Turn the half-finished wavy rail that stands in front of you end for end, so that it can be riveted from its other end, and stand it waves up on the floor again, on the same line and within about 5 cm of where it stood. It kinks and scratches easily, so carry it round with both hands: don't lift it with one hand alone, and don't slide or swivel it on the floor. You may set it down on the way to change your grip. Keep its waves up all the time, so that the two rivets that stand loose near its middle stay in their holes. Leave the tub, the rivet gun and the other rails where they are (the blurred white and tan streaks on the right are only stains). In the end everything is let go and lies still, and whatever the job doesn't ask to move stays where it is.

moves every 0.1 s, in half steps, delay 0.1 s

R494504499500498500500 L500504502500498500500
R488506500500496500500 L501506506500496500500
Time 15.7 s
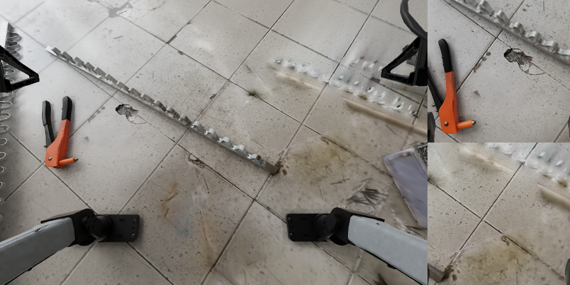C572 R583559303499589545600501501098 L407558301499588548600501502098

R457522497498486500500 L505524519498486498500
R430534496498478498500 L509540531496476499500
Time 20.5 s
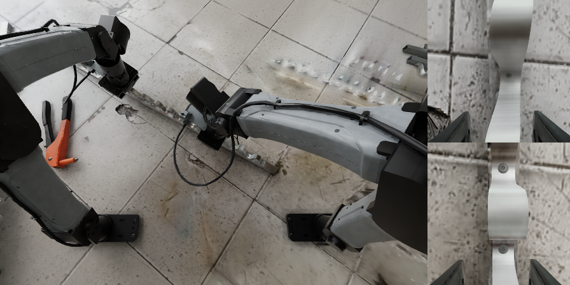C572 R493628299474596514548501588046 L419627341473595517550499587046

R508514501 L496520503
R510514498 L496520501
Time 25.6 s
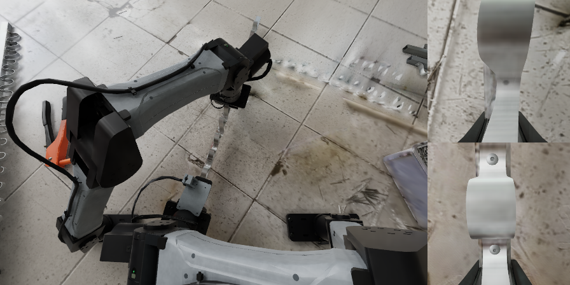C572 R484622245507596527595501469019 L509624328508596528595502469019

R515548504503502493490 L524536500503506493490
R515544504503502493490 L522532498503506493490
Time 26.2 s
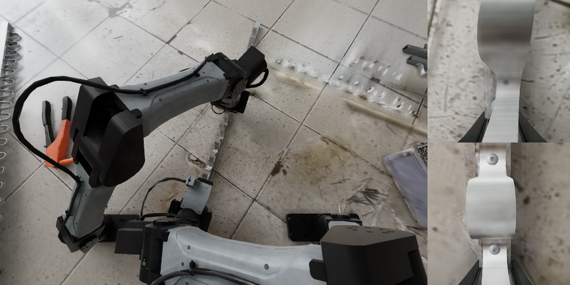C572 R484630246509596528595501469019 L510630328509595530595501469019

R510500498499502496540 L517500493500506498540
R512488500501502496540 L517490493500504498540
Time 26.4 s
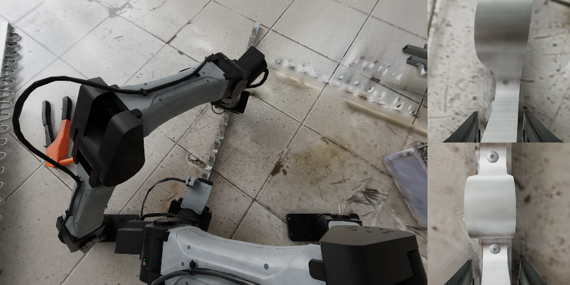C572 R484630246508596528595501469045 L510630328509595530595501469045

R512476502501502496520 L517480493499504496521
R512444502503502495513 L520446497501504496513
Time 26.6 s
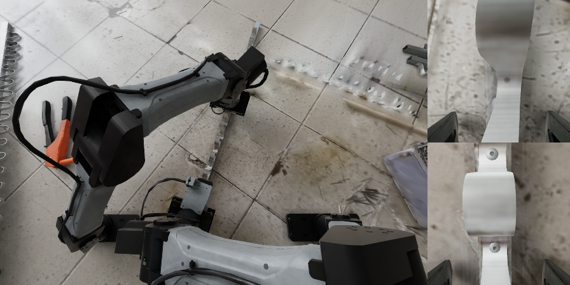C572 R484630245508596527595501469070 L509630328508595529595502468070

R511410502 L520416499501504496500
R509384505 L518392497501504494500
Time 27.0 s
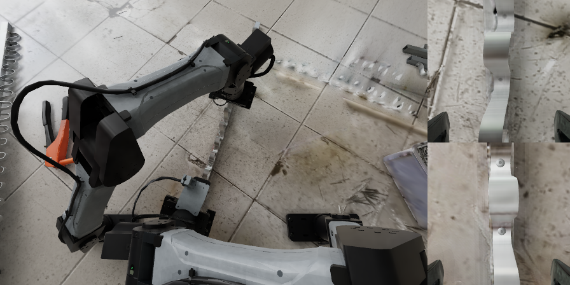C572 R483621245508596527595501469077 L511619329510595530595501468077

R582388541501494494500 L459404462496516501500
R622406577501488492500 L424406444496524499500
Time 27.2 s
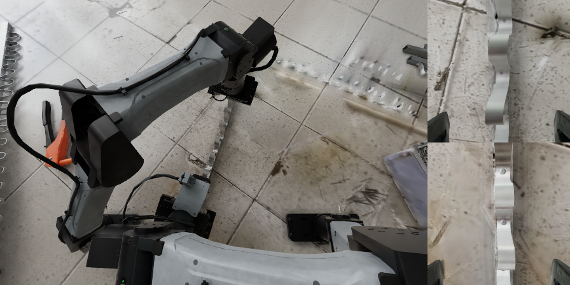C572 R484613247506596527595503469077 L510614328509595529594502466077

R651426600501482492500 L403402439499530494500
R662454621498476490500 L389414431501532492500
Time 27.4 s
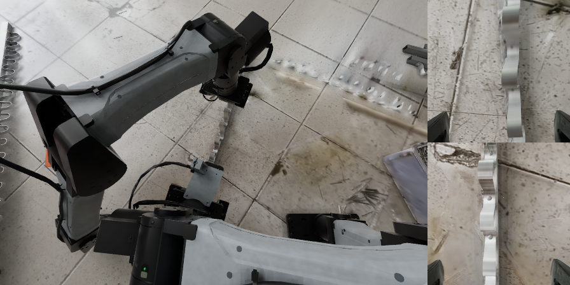C572 R492605253505596527595503469077 L502608322507596526592503461077

R654474630497472492500 L400424434504532489500
R628492643495470497500 L424442422502530489500
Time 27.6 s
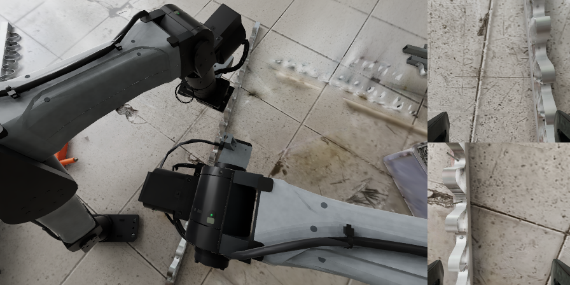C572 R506602264507596526595501470077 L490602316508597524590504456077

R605504651494468499500 L440454411501526492500
R566502665492472501500 L468470396497516492500
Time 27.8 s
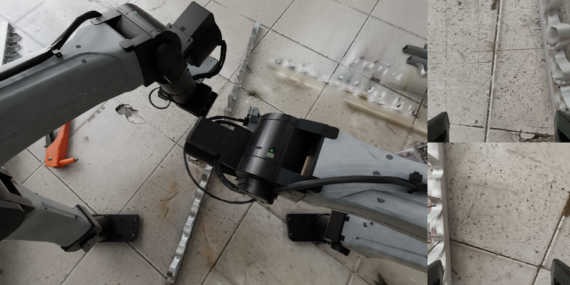C572 R518601276507597523596500471077 L482598310509597523587504451077

R539500674490474504500 L486480383493506495500
R501494686490482504500 L518502369489494498500
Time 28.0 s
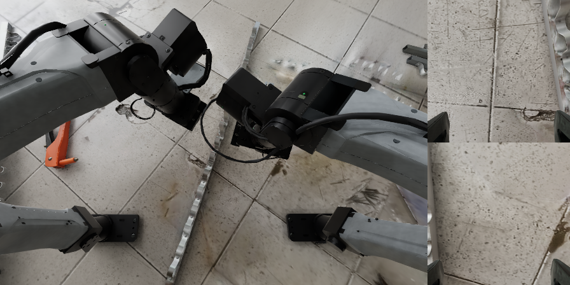C572 R526602290507598520596499472077 L477597302509597522585503448077

R476490693493490505500 L543522357486482500500
R456500684493498505500 L559546358482468501500
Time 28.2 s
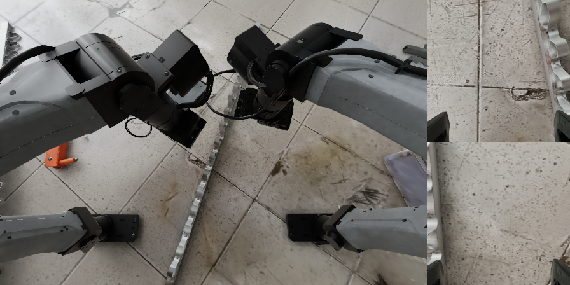C572 R526602307506598517596499473077 L478597291509598519584502447077

R451516666488506504500 L566560363480458503500
R464530614486506500500 L554554400486458500500
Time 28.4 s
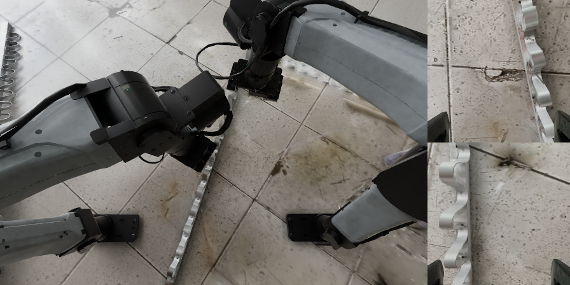C572 R521603325503598518596502472077 L484601279507599514586501449077

R481538568486506498500 L543550430488462500500
R502522514487504494500 L525532465493472497500
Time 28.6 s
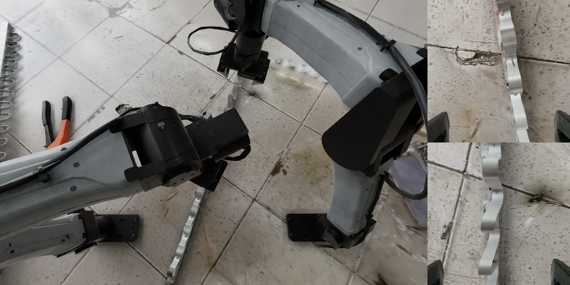C572 R517606337502599516595503470077 L488605270504599511590502455077

R507502495491502495500 L518514487497480494500
R509494490 L515506493497488494500
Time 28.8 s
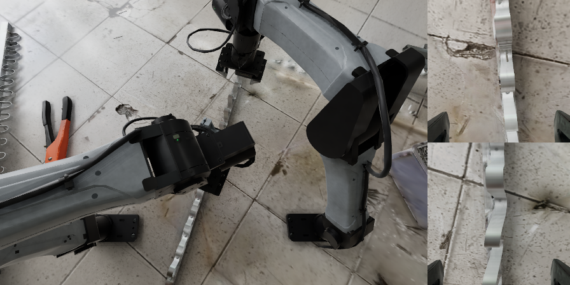C572 R516609339503599513595501469077 L489608268502599510592502462077

R507494493 L513504492497494496500
R504494497 L511504492
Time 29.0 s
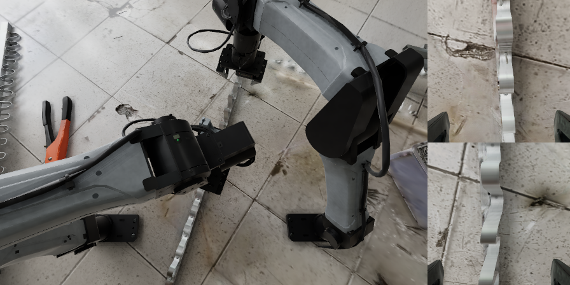C572 R517609338504599512595500469077 L489608268503599510593501464077

R504492499 L511504492
R502494500 L511502492
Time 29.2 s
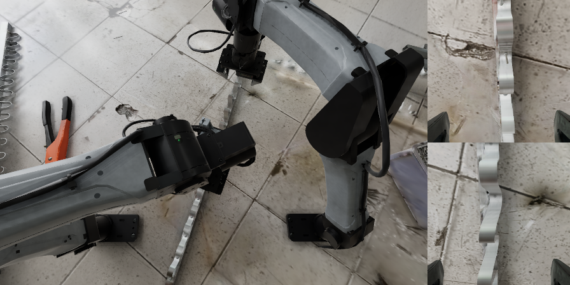C572 R517608338504599511595500469077 L489608268503599510594501465077

L509502494
L506500497
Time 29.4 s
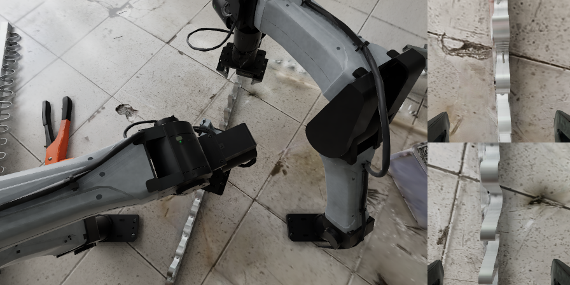C572 R517608338504599512595500469077 L490608268503599510594500466077

hold
hold
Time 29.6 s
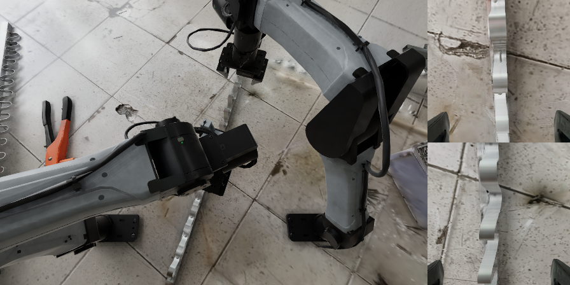C572 R517608337504599511595500469077 L490608267504600509594500466077

hold
R499518504 L500514500
R495534507 L498530498500498498500
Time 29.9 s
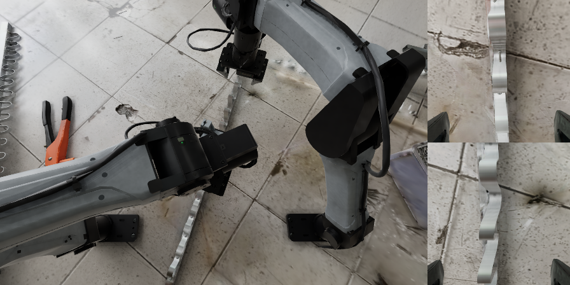C572 R517608337504599511595500469077 L490608267504600509594500466077

R490566512 L495562497
R486596514 L491588493498496500500
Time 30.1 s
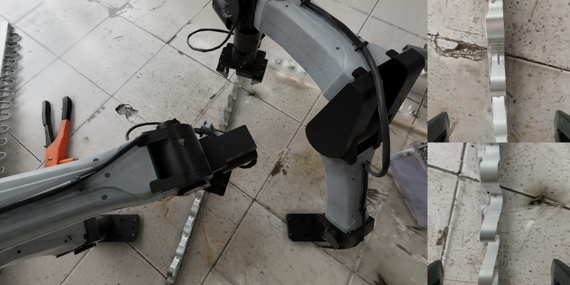C572 R517609338504599511595500469077 L490611267504600509594499466077

R486606514500500500493 L498592498500496500493
R487600516502500502493 L506588501502496498493
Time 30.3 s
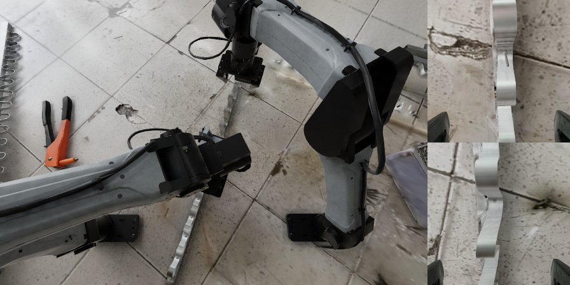C572 R517616338505599509595498469076 L488618266502600508594501467076

R487572516505500503486 L513564506503498493486
R487550516507500505486 L513548506503500493486
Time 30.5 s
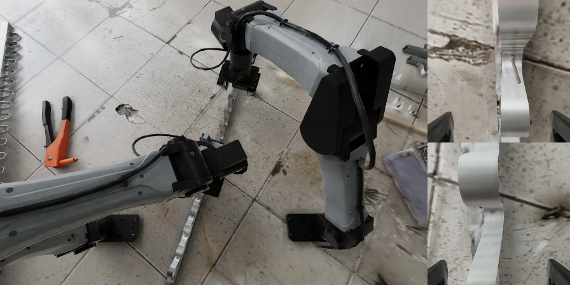C572 R517624338506600508595497469069 L488625266501600507595502467069

R488532512507500505486 L511528506503500493486
R491524508505500503486 L507520503503500495486
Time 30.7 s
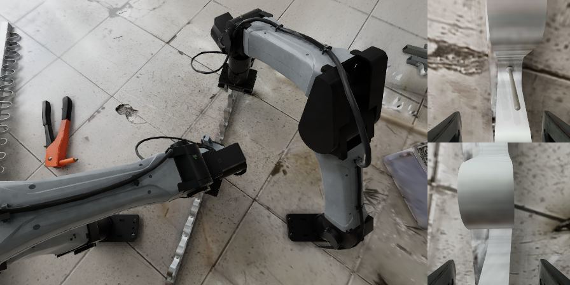C572 R516628339505599509595498469058 L489629266502600508595500468057

R492516503502500502490 L500512500502500498491
R494512501 L496508499
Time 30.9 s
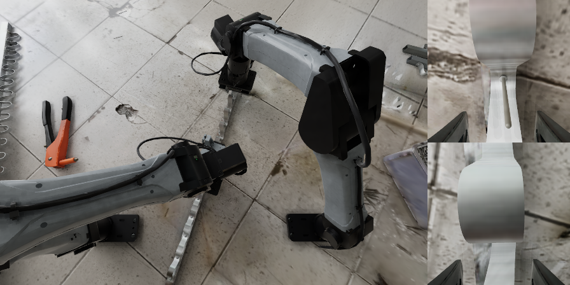C572 R516629340504599510595499469048 L490630266504600509595499468048

R496512499 L494506499
R498512498 L494506499
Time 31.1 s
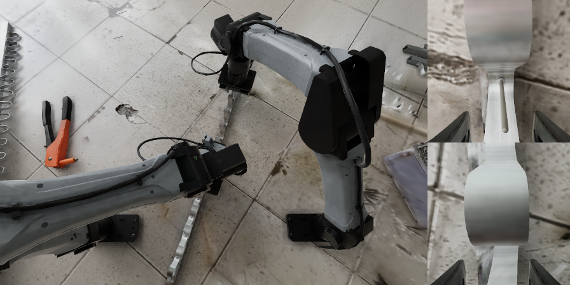C572 R515629340504599511595500468046 L490630267505599509595498468046

R498512498 L491506497
R497512496 L491504497
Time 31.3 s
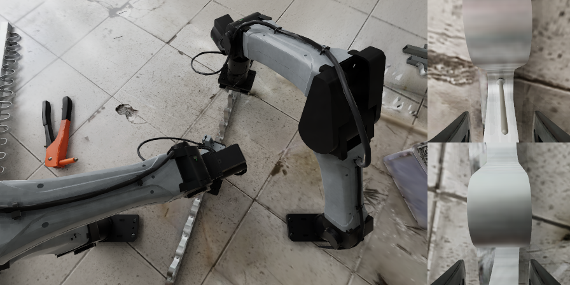C572 R515629340504599511595500468046 L490630267505599509595498468046

R499510496 L494504499
R500506498
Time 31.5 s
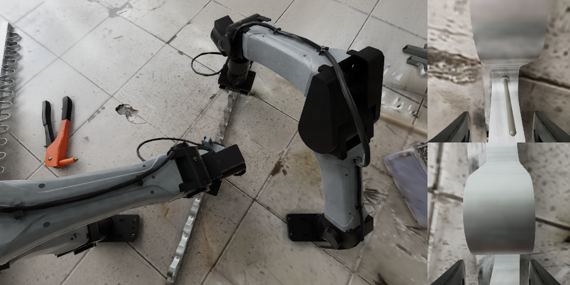C572 R515630340504599511595500468046 L489631266504600509595499468046

hold
hold
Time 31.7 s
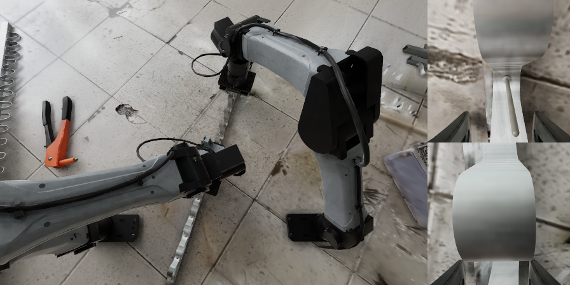C572 R515630340504599511595499468046 L489631266504600508595499468046

hold
R500498500500498500493 L500500502500500500493
R500498500500498500493 L500498502500500500493
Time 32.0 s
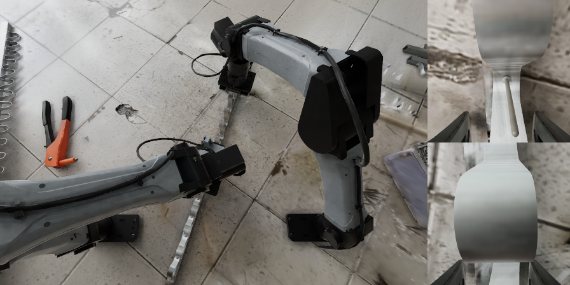C572 R515630340504599511595500468044 L489631266504600508595499468045

R500498500500500500486 L500498502500500500486
R500498500500498500486 L500498502500500500486
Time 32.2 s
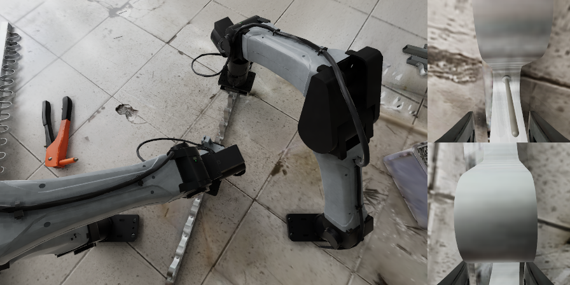C572 R515630340504599511595500468037 L489631266504600508595499468037

R500498500500498500486 L500498502500500500486
R500498500500500500486 L500498500500500500486
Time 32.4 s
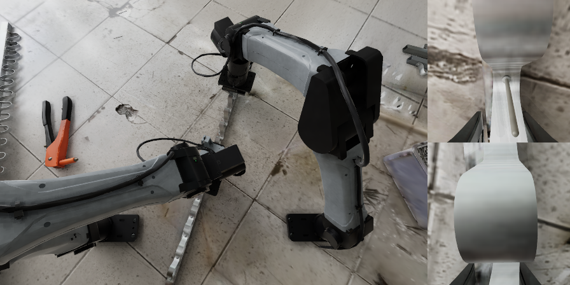C572 R515630340504599511595500468026 L489631266504600508595499468026

R500500500500500500486 L500500500500500500486
R500498500500500500493 L498500500500500502488
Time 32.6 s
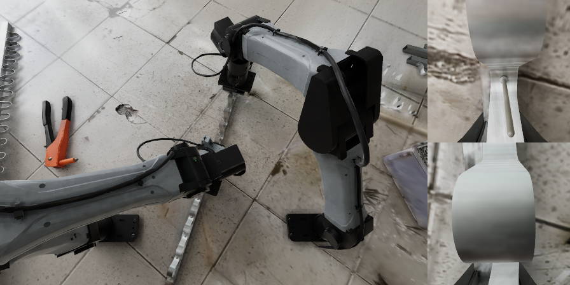C572 R515630340504599511595500468023 L490631266504600508595498468020

R500500500500500500493 L498500500500500502493
R500498500500500500493 L498500500500500502493
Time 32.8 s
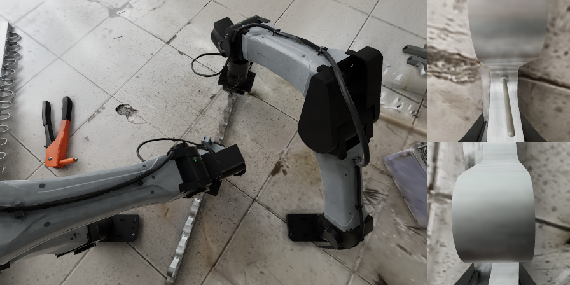C572 R515630340504599511595500468023 L490631266504600508595498468019

R500478500 L498478500500500502493
R500456500 L498456500
